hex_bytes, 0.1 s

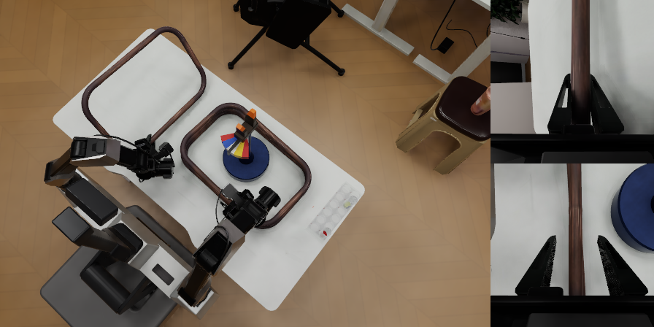R -61 1332 306, -51 70 50, 70 0 71, 51. L -369 1399 559, 1 45 89, 39 82 -42, 19. Camera 1435, 0 95 31, 100 0 0

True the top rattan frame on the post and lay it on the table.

80080080080080080072D7F181980877C7F877CFFF
